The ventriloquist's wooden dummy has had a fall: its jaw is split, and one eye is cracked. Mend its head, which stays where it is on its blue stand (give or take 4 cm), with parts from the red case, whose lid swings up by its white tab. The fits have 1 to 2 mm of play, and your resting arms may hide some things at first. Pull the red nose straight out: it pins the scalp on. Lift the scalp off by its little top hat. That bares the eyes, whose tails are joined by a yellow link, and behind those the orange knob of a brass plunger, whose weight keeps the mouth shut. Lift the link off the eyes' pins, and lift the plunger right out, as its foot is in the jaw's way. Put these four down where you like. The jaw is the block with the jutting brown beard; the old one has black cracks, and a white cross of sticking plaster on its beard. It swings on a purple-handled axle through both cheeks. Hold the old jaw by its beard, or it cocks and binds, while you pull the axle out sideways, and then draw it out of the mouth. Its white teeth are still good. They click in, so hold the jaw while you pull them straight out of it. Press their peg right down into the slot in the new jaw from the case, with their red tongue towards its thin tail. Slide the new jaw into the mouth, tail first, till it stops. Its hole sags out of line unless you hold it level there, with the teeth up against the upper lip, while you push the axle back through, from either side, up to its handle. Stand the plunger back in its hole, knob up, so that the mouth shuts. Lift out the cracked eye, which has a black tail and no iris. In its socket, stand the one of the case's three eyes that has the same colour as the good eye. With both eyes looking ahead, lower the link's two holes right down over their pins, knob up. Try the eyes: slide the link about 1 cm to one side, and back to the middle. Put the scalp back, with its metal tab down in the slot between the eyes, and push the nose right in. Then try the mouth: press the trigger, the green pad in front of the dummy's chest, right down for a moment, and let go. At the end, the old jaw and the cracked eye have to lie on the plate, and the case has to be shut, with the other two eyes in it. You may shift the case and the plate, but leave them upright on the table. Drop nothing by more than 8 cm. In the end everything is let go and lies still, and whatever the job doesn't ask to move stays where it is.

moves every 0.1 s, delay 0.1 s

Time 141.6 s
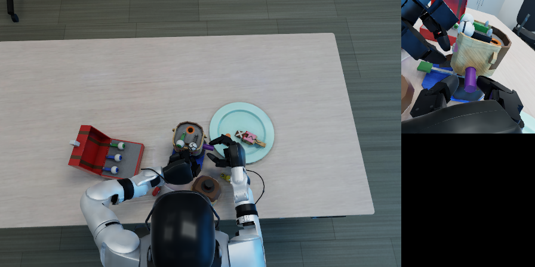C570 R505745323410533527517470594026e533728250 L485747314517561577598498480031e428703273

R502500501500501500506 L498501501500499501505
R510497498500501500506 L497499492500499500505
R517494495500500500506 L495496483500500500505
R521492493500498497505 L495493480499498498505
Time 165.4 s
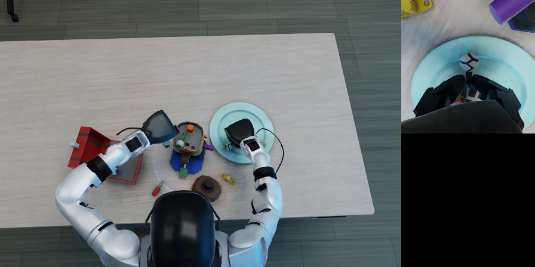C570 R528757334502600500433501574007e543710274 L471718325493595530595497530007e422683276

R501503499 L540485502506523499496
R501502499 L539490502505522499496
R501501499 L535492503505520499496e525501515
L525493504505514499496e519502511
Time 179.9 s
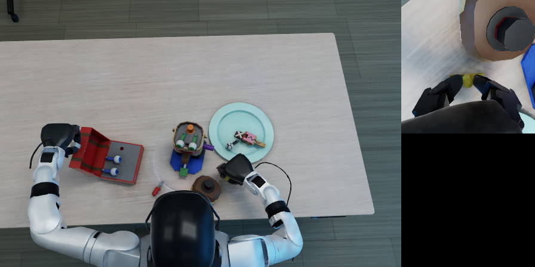C570 R521760302483598495416488554013e556714251 L399726318499600502516498599013e409681255

L542489495
L531493497
L532497496
L536500495
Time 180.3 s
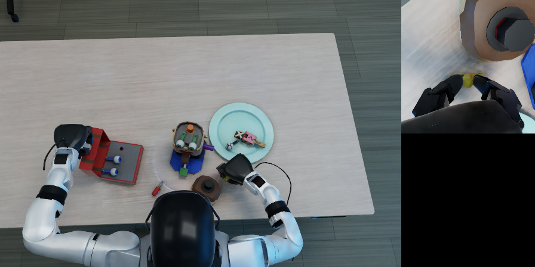C570 R521760302483598495416488554013e556714251 L409724317499600502516498599014e409677252

L531500496
L531504496
L535506495
L528505496
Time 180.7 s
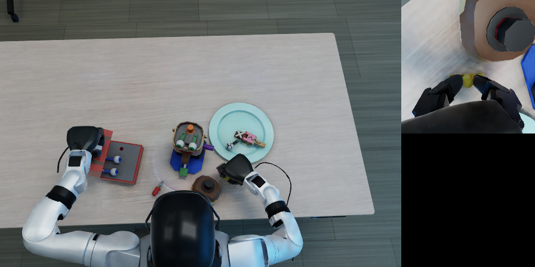C570 R521761302483598495416488554013e556714251 L421725315501600502516498599014e409678253

L527509496
L529512496
L523510496
L521512496
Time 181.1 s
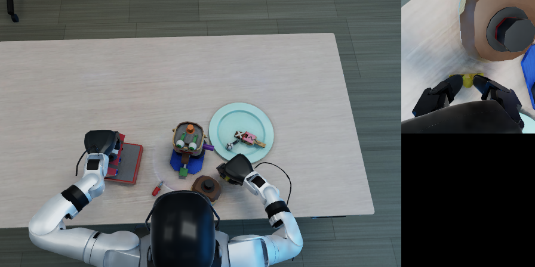C570 R521761302483598495416488554013e556714251 L431729314502600502516498599014e410684256

L525517496
L520514497
L517517497
L518521497
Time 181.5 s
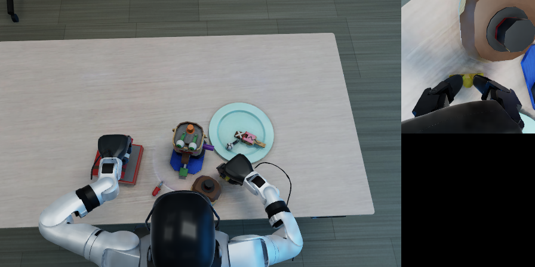C570 R521761302483598495416488554013e556714251 L438735313502600501516498599014e412689260

L515518498
L511516498
L510516499e507519501
L510517499e508519501
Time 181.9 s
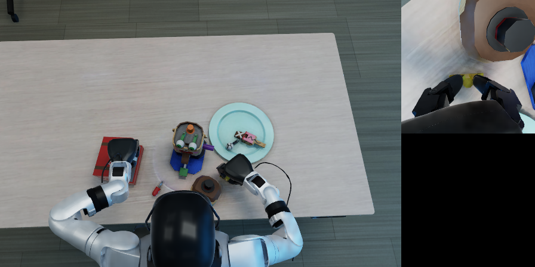C570 R521761302483598495416488554013e556714251 L443742312501600502516498599014e414695262

L505510500
L503507501
L503507500
L503507501
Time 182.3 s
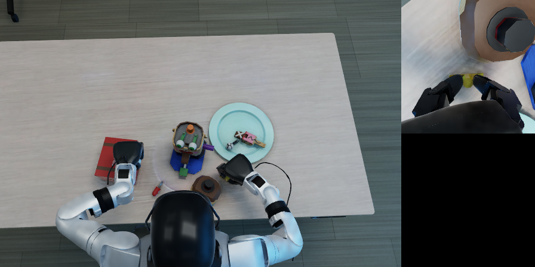C570 R521761302483598495416488554013e556714251 L445746312502600501516499599014e416699262

L503507501
L502505501
L502504501
L502505501
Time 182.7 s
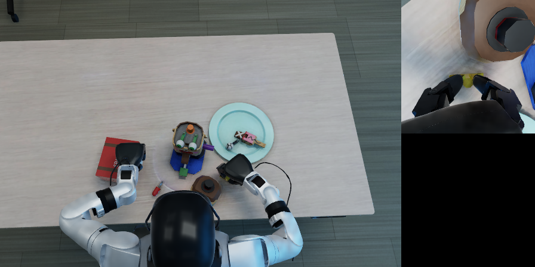C570 R521761302483598495416488554013e556714251 L446749312501600501516499599014e418701262

L502505501
L501502501
hold
hold
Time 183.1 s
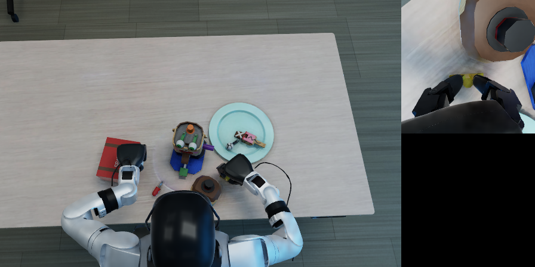C570 R521761302483598495416488554013e556714251 L446750312501600501516499599014e418702262

hold
hold
hold
hold
R500491500 L500499501501499500521
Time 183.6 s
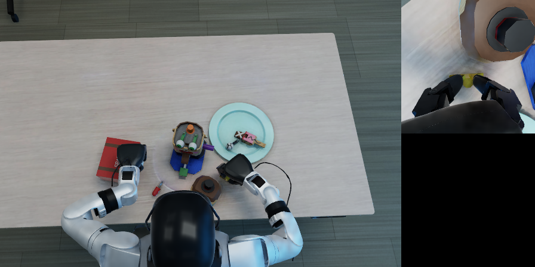C570 R521761302483598495416488554013e556714251 L446750312501600501517498599014e418702262

R500482500 L500499501501499500521
R497466505501498502490 L501489501501499500517
R492452514504496505490 L503481499499501499512
R488449518505494506490 L503478497500502499509
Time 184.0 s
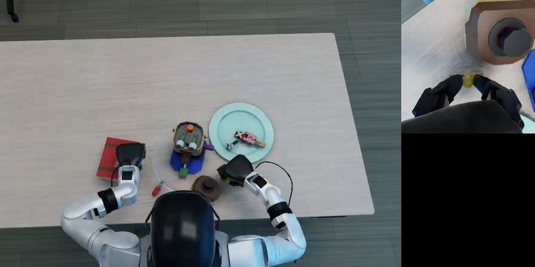C570 R521754301484598491415491552013e558712251 L445747312500600503516497599024e417701262

R485451519505494506490 L503482495500502499507
R484454519505494505490 L504485494500503499506
R484455520505494505490 L504487495502506500506
R483456521504494505490 L503491494504509501506
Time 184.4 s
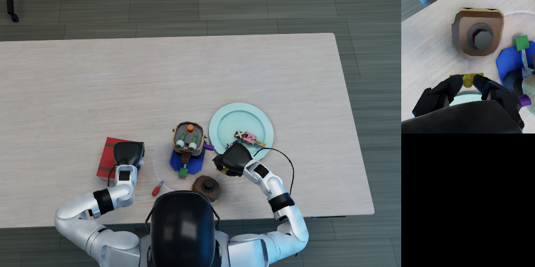C570 R516740306481598492412486545013e558709257 L445741311499600505518496598025e415697261

R483458520504494506490 L504494493505512502505
R481461520503494506490 L505497490505514502505
R479463520503494506490 L505497489505515502505
R478464521503494505490 L506498489505515502505
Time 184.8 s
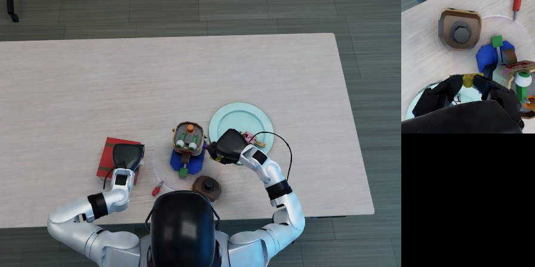C570 R509727313477597493409481538013e555707265 L445739308497599512532489594026e413694258

R477467521503494505490 L506499488505515502505
R475469522502494505490 L506501487505515503505
R474471523502494505490 L505502487505514503505
R472476525503494505490 L506503487505515503505
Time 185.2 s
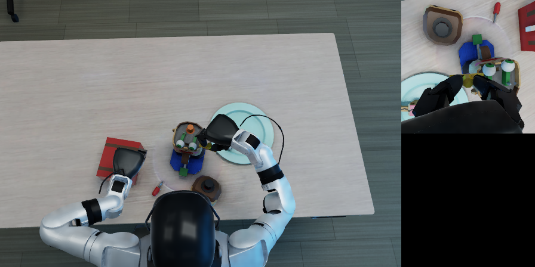C570 R501718320474596491407478531013e548704275 L446738305495598521548484586026e411691255

R470480526503493505490 L506505486505516503505
R474484524503494504490 L506505487505514502505
R480492520503496504490 L505507486506516503505
R483499517503497504490 L504509485507518504505
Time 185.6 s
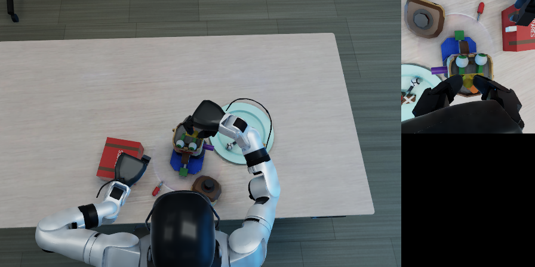C570 R491715327471595490406474524013e539700284 L448738302497595531563478575026e409689253

R488502511504497503490 L504512484507520505505
R493503507504498502490 L505513484507520505505
R496500504504499502490 L504514484507520506505
R495497503504499503490 L504515484507520506505
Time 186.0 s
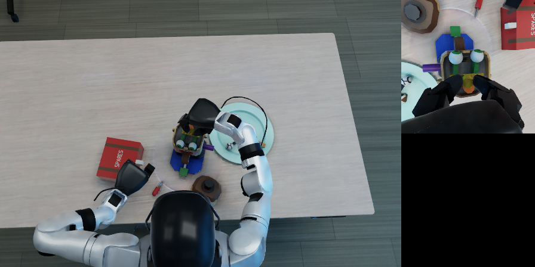C570 R490720329471595489406474523013e535698286 L449741298499591542580475554026e409689251

R495494503504499503490 L504516484507520505505
R495492503504499503490 L504517484507520505505
R495493503503499502490 L503517484507520505505
R496493503503499502490 L503517484507520506505
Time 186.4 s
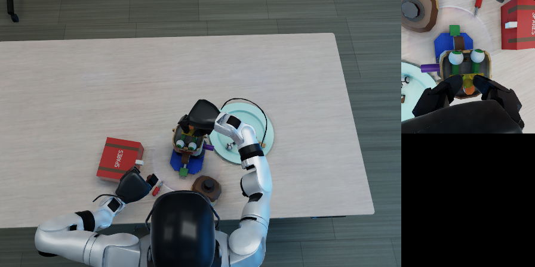C570 R489721330469595490407472522013e535699285 L451745294506585553592475529026e409691251

R496493502 L502517484506519506505
R497493502 L502518484506519506505
R497493502 L501518485506519506505
R497493502 L501518485507519506505
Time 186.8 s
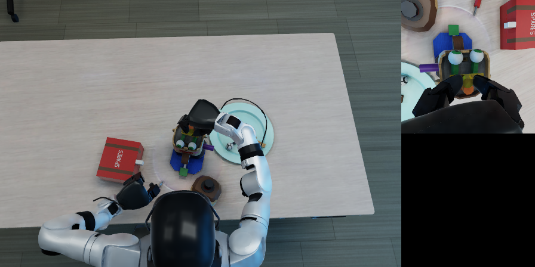C570 R489721330469595491407472522013e535699286 L453749290514579560598480503026e410694252

R497494502 L500517485507519506505
R497494502 L500517486507519506505
R497494502 L499516486507519506505
R498495501 L499515488506517505505
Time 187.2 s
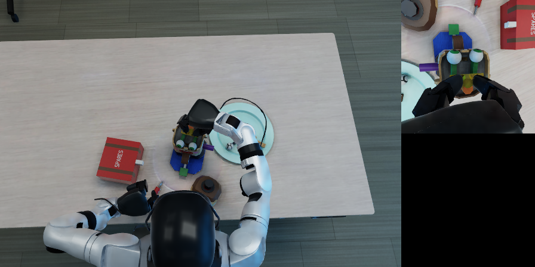C570 R489720330469595492406472521013e534698286 L454754286525573564596487477026e412697253

R499497501 L498512490504512504505e502508497
R499497501 L498511491503509503505e502507497
R500498500 L498510492503508503505
L499509493504509503505
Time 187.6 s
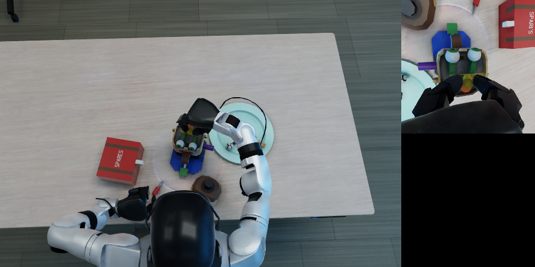C570 R488719330469595492407471521013e534698286 L454757284532569565592493461026e413700253

L498509493503508503505
L499509494502508503505
L500509494502508503505
L500507495501505503505
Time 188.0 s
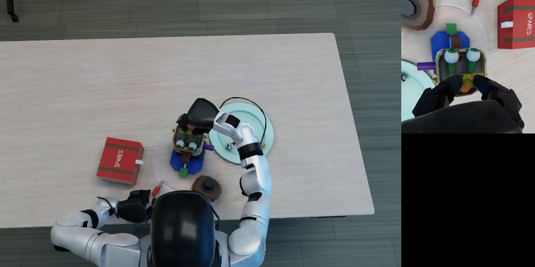C570 R488719330468595492407470520013e534698286 L454759283538566565587499451026e414701254

L499505496499502502505
L498503497498499501505
L498503497498498500505
L498504497498498500505
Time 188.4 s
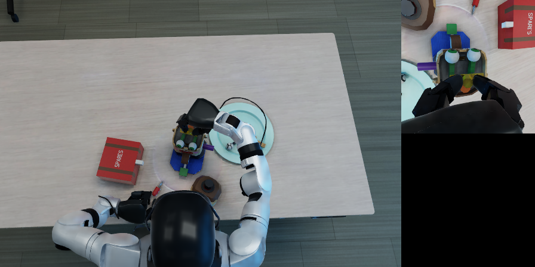C570 R488719330468595492407471521013e534698286 L455759282539565565585500448026e414702254

L498504497498498500505
L498503497498499500505
L499502498498499500505
L499501500499499500505
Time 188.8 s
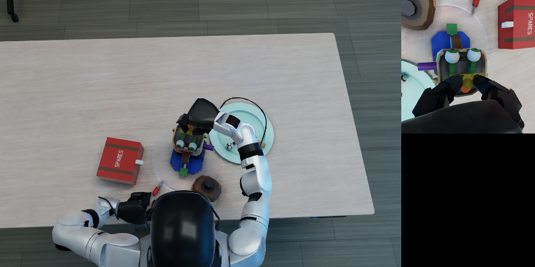C570 R488719330468595492407471521013e534698286 L454760281539566564586500448026e414702254

L500501500499499500505
L500500500499499500505
R500500501499501499490 L500500500499500500505
L500500499500500500505
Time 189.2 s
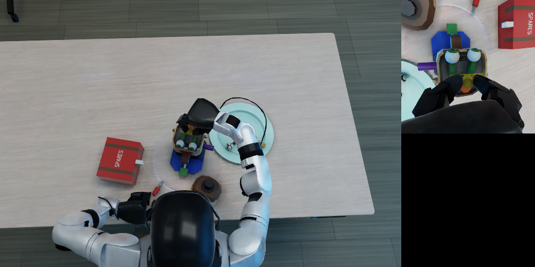C570 R488719330469595492407471521013e534698286 L454760281538567564586499449026e414702254

R500502501 L500500500500500500505
R499503500 L500499500501500500505
R499504500 L500499500501500500505
R499505499 L500499501501500500505
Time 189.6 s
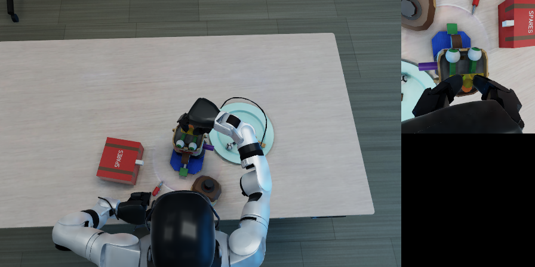C570 R489719330468595492407471522013e534698286 L454760281538567564586499449026e414702254

R499507499 L500500500500500500505
R499507499 L500500500500500500505
R499507499 L500500500500500500505
R499506499 L500500500500500500505
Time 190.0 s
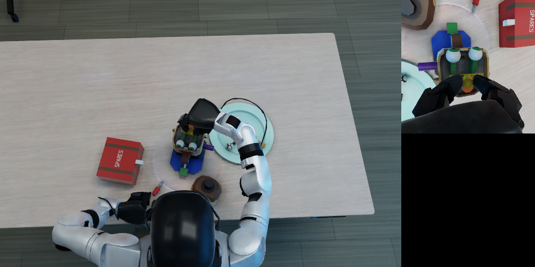C570 R489721331468594492407471522013e534699286 L454760281538567564586499449026e414702254

R499506498 L500500500500500500505
R501505498 L500500500500500500505
R501504498 L500500500500500500505
R502502499 L500500500500500500505
